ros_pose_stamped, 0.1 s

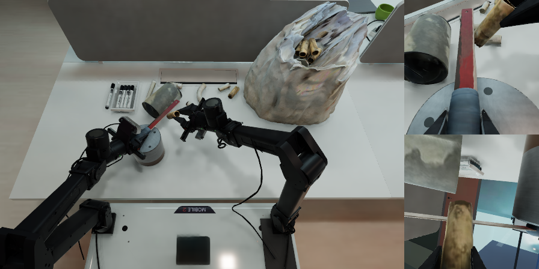R 351 63 152, 46 81 -37, -89 43 -16, 23. L 280 184 132, 72 -55 -42, -62 -79 -4, 26. Camera -158 -18 879, 51 -1 -86, 0 -100 1
right_pose: {position: {x: 0.3507, y: 0.0627, z: 0.1525}, orientation: {x: -0.475, y: 0.679, z: 0.239, w: 0.506}}
right_gripper: {position: 0.0229}
left_pose: {position: {x: 0.2805, y: 0.1838, z: 0.1325}, orientation: {x: 0.792, y: -0.285, z: 0.515, w: 0.161}}
left_gripper: {position: 0.0259}

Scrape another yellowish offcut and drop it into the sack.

right_pose: {position: {x: 0.3478, y: 0.0584, z: 0.1667}, orientation: {x: -0.474, y: 0.673, z: 0.240, w: 0.514}}
right_gripper: {position: 0.0000}
left_pose: {position: {x: 0.2727, y: 0.1800, z: 0.1228}, orientation: {x: 0.799, y: -0.291, z: 0.496, w: 0.175}}
left_gripper: {position: 0.0000}
